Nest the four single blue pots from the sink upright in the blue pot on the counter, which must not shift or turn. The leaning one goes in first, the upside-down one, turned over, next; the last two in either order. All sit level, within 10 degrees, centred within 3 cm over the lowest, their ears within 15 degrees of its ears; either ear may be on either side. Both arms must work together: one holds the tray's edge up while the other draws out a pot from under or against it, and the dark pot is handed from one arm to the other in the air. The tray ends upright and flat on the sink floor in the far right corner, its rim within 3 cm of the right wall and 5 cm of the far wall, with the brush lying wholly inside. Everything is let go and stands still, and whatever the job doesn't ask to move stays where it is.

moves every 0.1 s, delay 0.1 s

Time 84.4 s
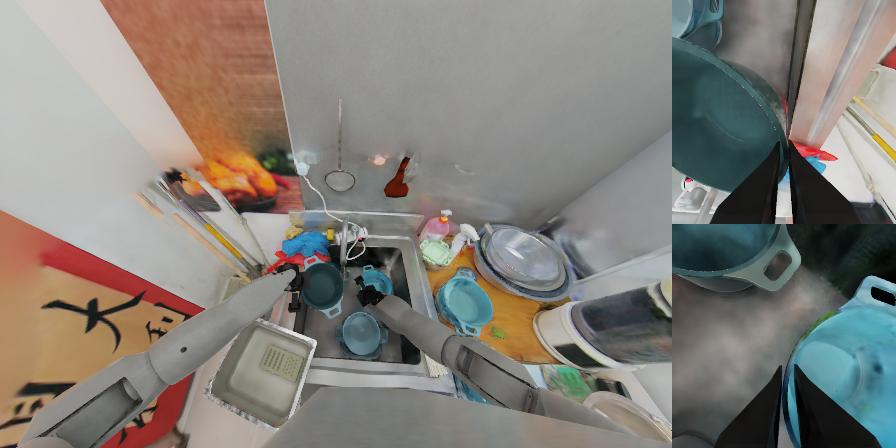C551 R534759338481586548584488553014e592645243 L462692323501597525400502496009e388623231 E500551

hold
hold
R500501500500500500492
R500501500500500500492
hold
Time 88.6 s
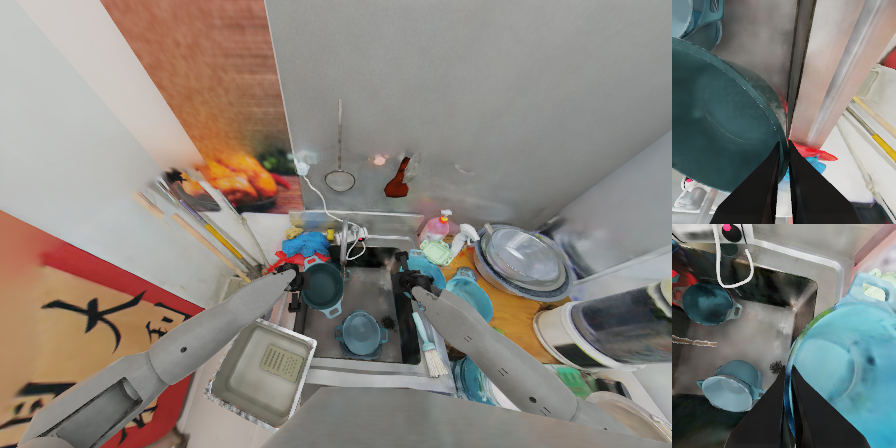C551 R564679325508586550598486510006e625636212 L462692323501597525400502496009e388623231 E500551

R532491487500507500494
R535492488500507499494e500499474
R540492491501508498494e505496478
R539493491501507498494
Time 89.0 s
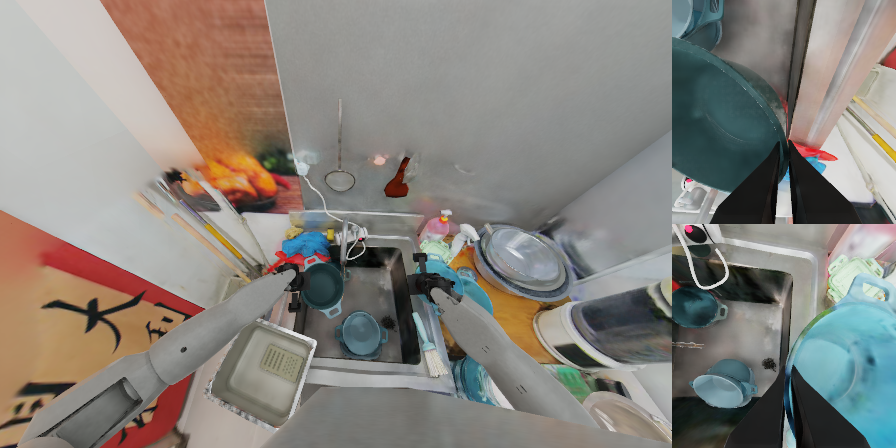C551 R577676321512587548599487500006e623636201 L462692323501597525400502496009e388623231 E500551

R524496493500504499494
R528496495501504498494
R533495495501504498494
R541494493501505498494e536473493
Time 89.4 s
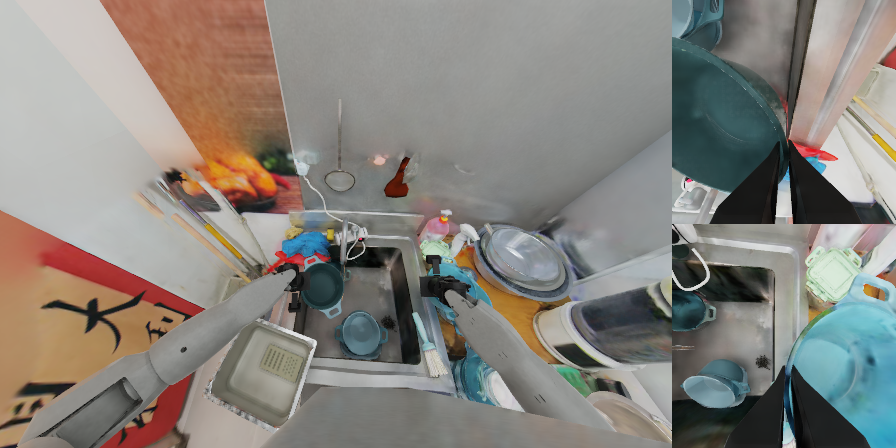C551 R586675319514587547599488494006e627632196 L462692323501597525400502496009e388623231 E500551

R542497492501504497494e543466496
R538496494501503497494e541466498
R535495496501503496494
R526496497501502497495
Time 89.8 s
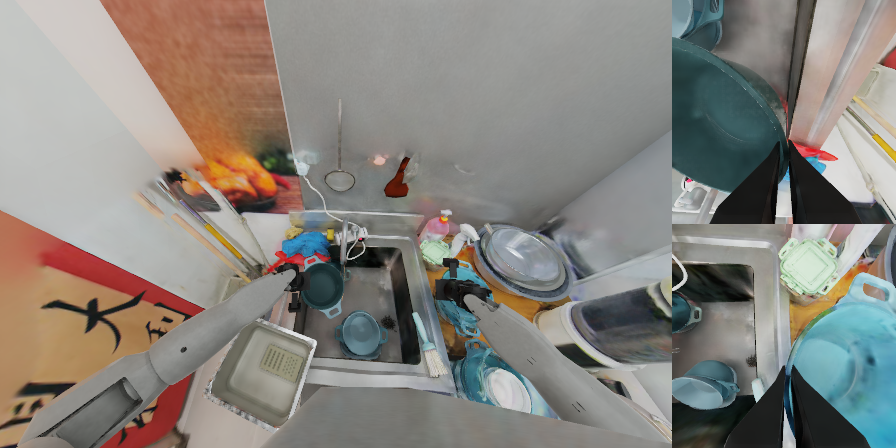C551 R599675315517587547599487490006e639622194 L462692323501597525400502496009e388623231 E500551

R517499497e522479502
R515501497e524476505
R519498499500500497495
R518496502501501497495
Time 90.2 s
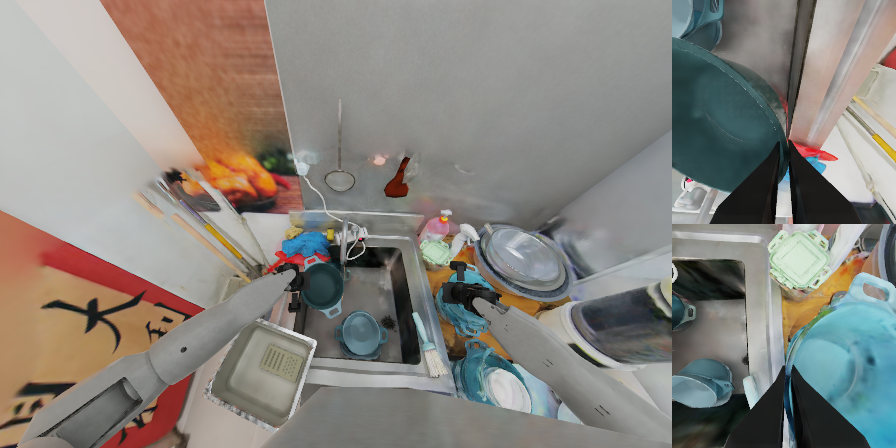C551 R604676313516587546599487489006e646615193 L462692323501597525400502496009e388623231 E500551

R514497502
R510499500e514484505
R512500499e516482506
R514496502501500496495
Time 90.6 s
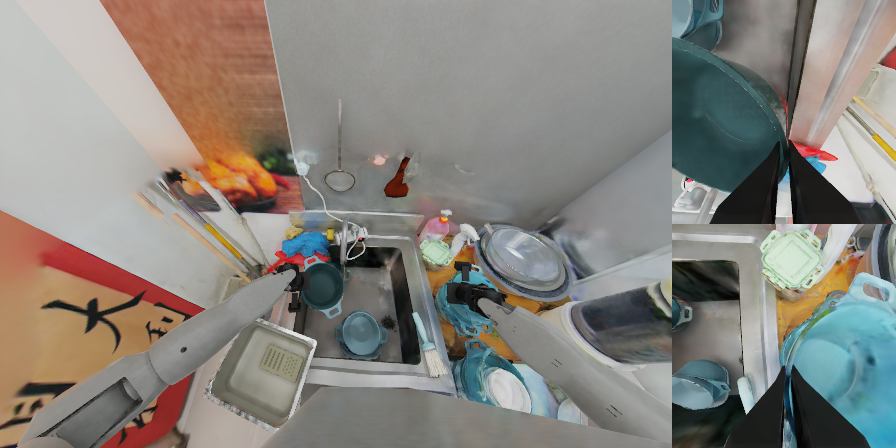C551 R607676312516588546599488488006e650611194 L462692323501597525400502496009e388623231 E500551

R511495505502500497495
R506497503
R504497503
R505496503
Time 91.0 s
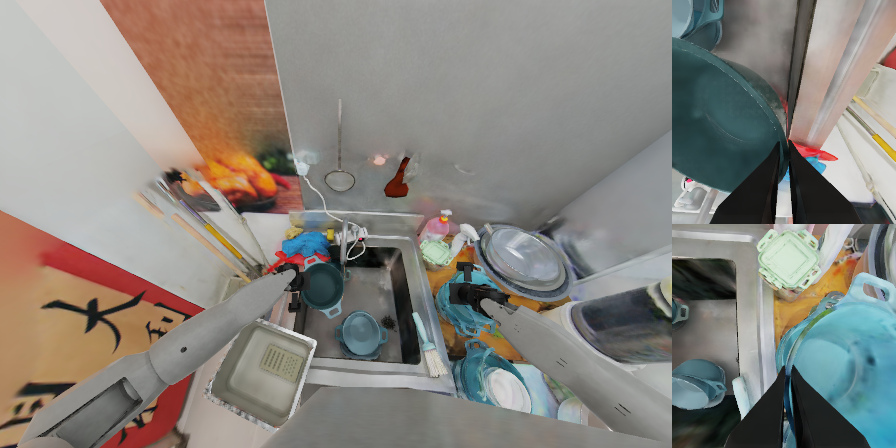C551 R609676312516587546599487489006e652608195 L462692323501597525400502496009e388623231 E500551

R505496504502501498495
R503497503
R501499501
hold
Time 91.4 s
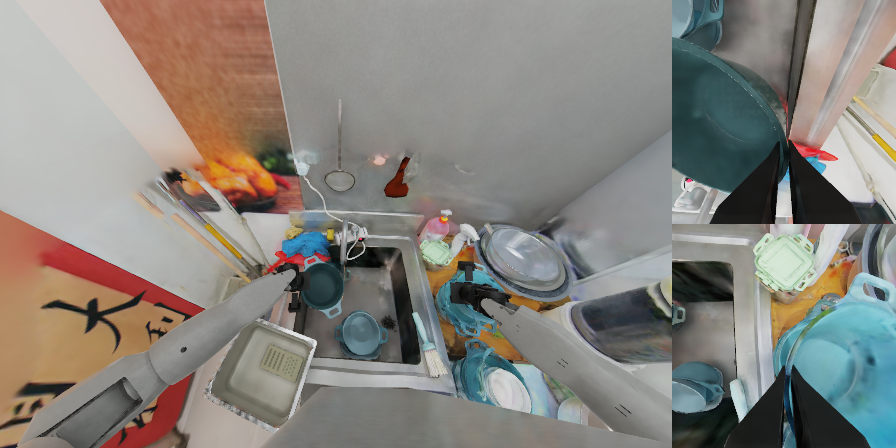C551 R610675313518586547598486488006e652608195 L462692323501597525400502496009e388623231 E500551

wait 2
R500508501499500498495
R499516500499499497495
R497521501499499497495
R497523500498499498495
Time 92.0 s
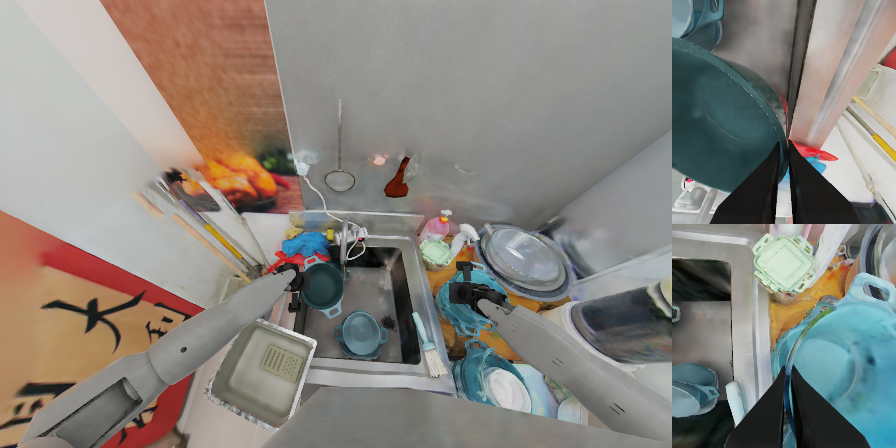C551 R610677313521586547598482489006e652609196 L462692323501597525400502496009e388623231 E500551

R498516501
R499512502
R500511502500500499495e500503505
R499512501e500503505
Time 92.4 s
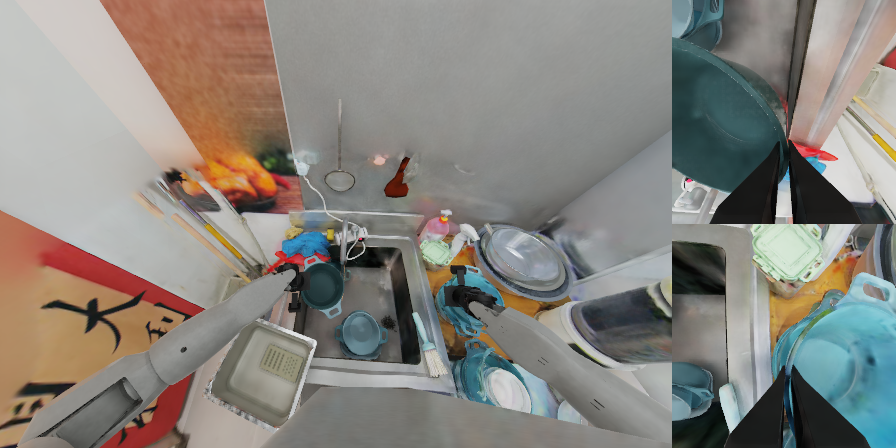C551 R609683313522586546598481490006e650611196 L462692323501597525400502496009e388623231 E500551

R499508500
R499507500
R500508501
R499509501
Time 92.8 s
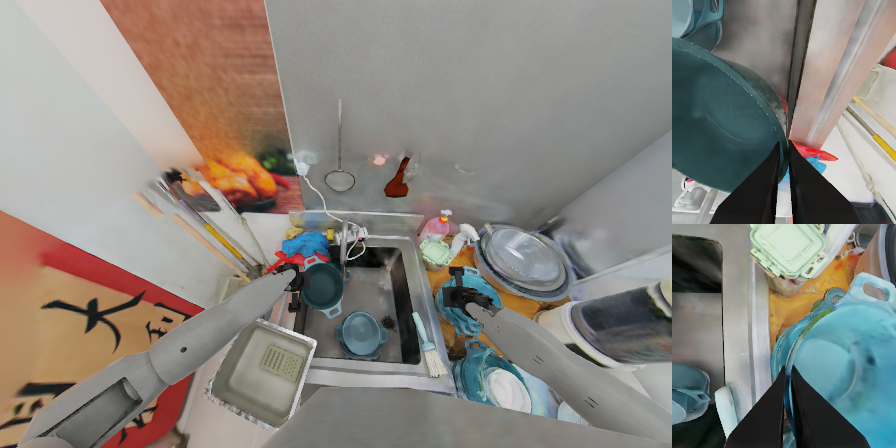C551 R610686313523586545597480490006e650612197 L462692323501597525400502496009e388623231 E500551

R499509500
R498509500
R498507500500500500514
R498505500
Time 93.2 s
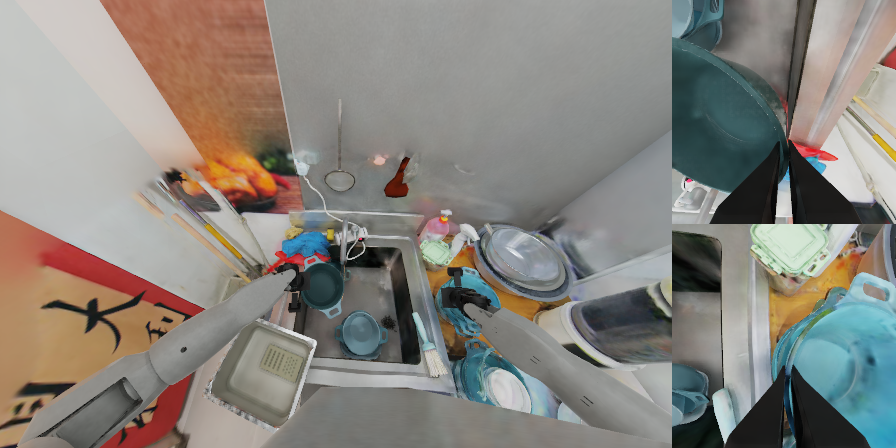C551 R609688313523586546597480490006e649612197 L462692323501597525400502496009e388623231 E500551

R499503500500500500509
R498504498
R498505498
R498505498
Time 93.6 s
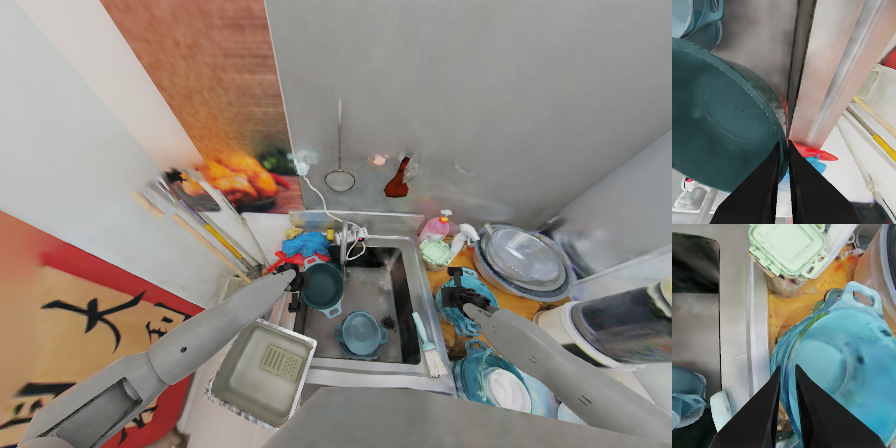C551 R610688314524585546597479490017e649613198 L462692323501597525400502496009e388623231 E500551

R498504499
R498503499
R498502499500500501508
R499502499500500501508
R499502499500500500506
R500502500
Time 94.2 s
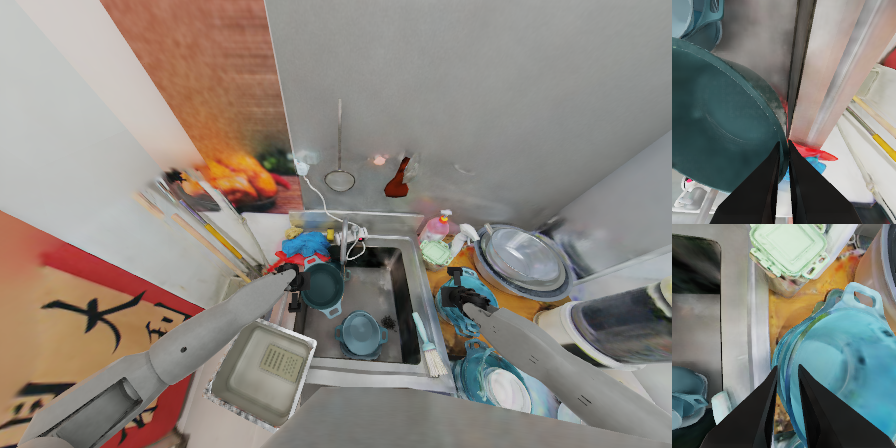C551 R610688314523585547597479490024e649613198 L462692323501597525400502496009e388623231 E500551

R500502500
R500502499
R500502499499500500505
R500501500500500500505
hold
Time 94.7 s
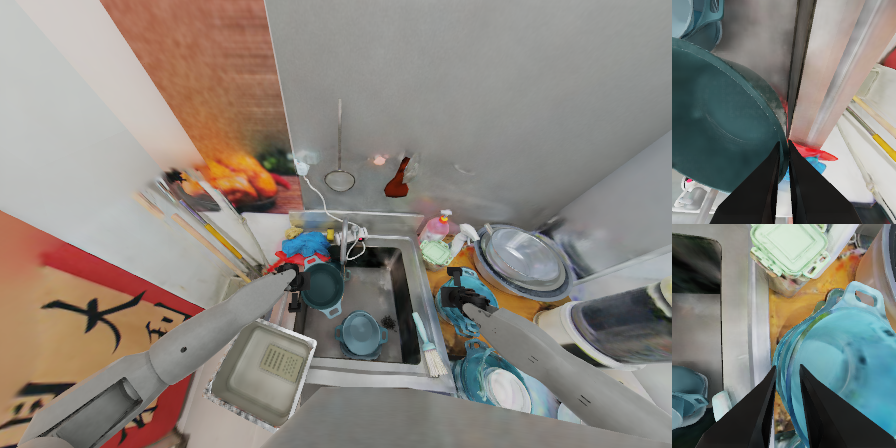C551 R609688314523586546597479490028e649613198 L462692323501597525400502496009e388623231 E500551

hold
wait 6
R498495497 L505504501499500500492
R497488493 L510507501498501499492
R491483489500499501500 L516510501497501498492
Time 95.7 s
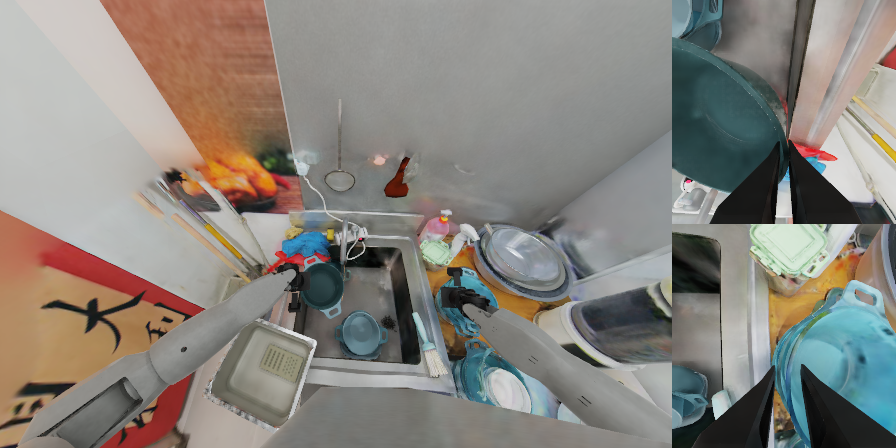C551 R609687313523586546597479490029e649613197 L462692323501597524400502496009e389624232 E500551

R488480488 L520511501497501497492e508505513
R479480489500497503500 L522512501497501497492e509504516
R471481490501495505500 L521511504497501498492
R478487493501495504500 L513506507
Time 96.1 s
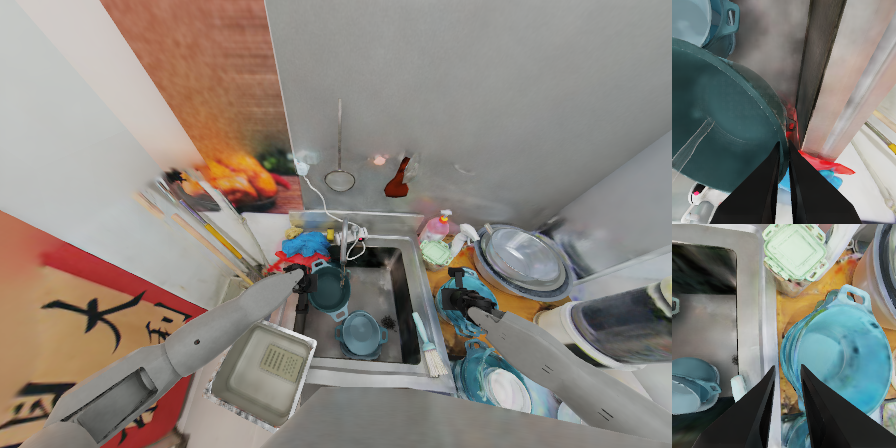C551 R603679309520586547598482491029e651610195 L470696322504598519400505498009e392625235 E500551

R477490496502495504500 L514506504499501498492
R471490498502494504500 L516509500498502498492e506502512
R468490498502494505500 L515511501497501498492e506501514
R462492500503493507500 L514508504
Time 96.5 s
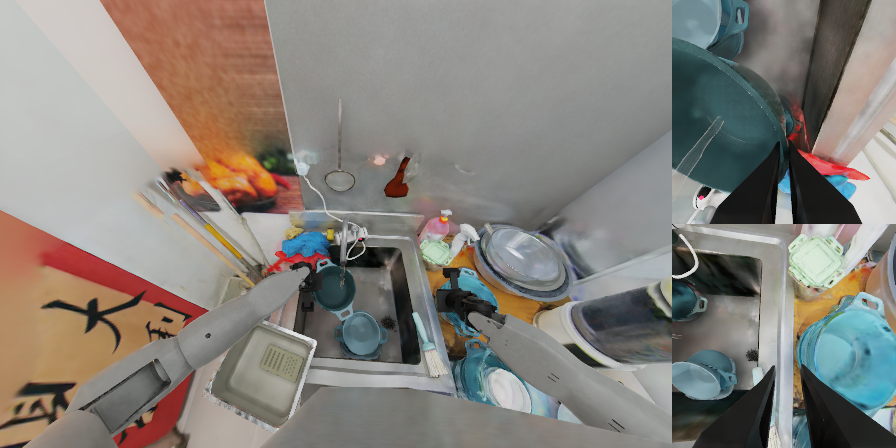C551 R593674307511586550599488498029e651610195 L475699323507598517400507499009e395627239 E500551

R462494504503493506500 L513505506499500498492
R461497504503493506500 L514506504
R461499507503493507500 L512508501498501499492e505501512
R463503509503493507500 L511508500e503499512
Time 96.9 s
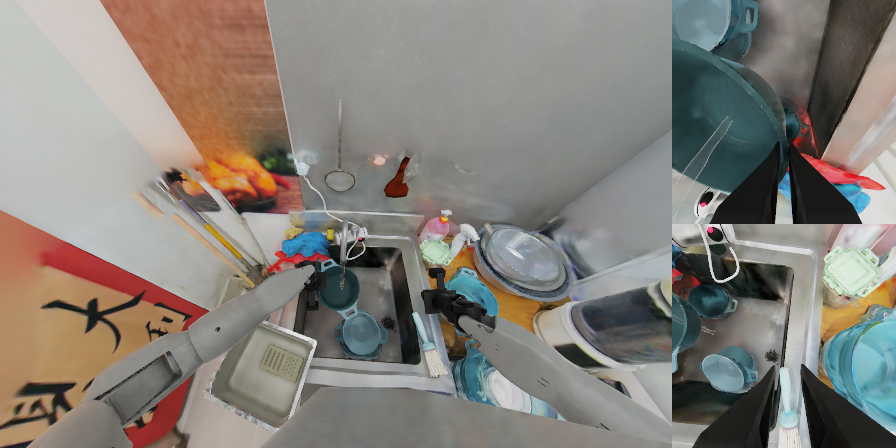C551 R578673308499584554600496508029e648614196 L479702324508599515400509499009e398628242 E500551

R463506510503493506500 L509505503498500499492
R466510512503494506500 L503502506
R466513513503494506500 L502501503
R467515514503495506500
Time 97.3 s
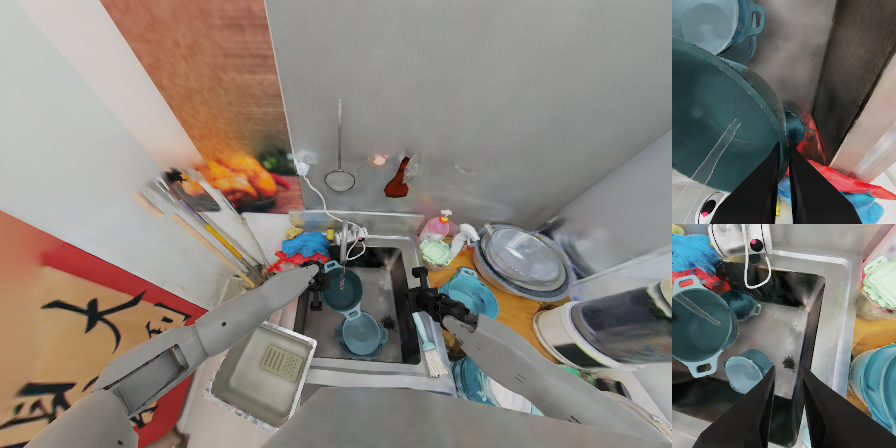C551 R564675311486581556598505518029e643620199 L482703324509599512400509500009e399628245 E500551

R479510510502497504500 Le495495506
R479509510502497504505e493509513 Le495494507
R474513511503495504505e492510516 L500500503
R468516514503494505500 L497500504
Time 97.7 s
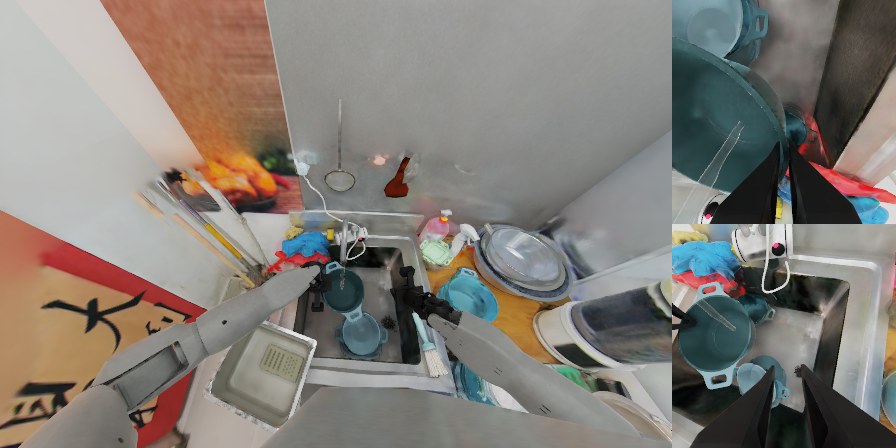C551 R553680314477579557596511524032e639625203 L484703323510599512401510500009e399627247 E500551

R480510512502497503500 L499502500
R478508510502496504500 L500503498
R478510509502495504500 L500502499
R478512508501496504500 Le496495505
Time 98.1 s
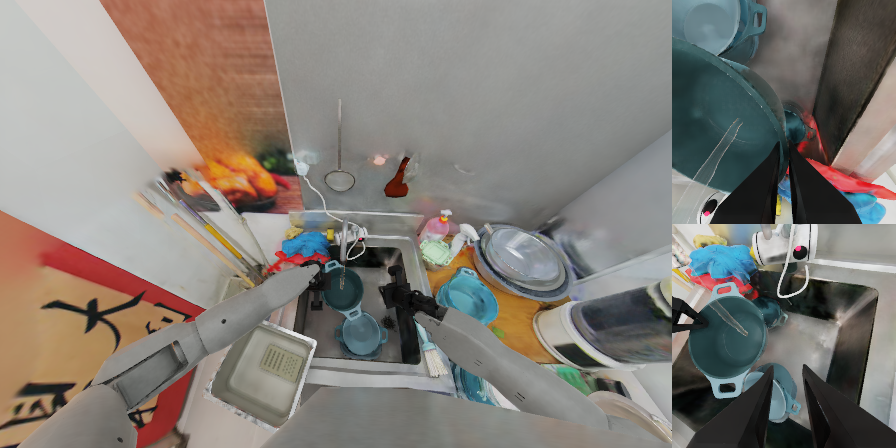C551 R544684317468575558594516531033e635628208 L483703324509599512400510500009e399627247 E500551

R482509509502498503500 Le495495506
R489504505 L499500502
R491505503500498501500
R492505504500498501500 L501502499
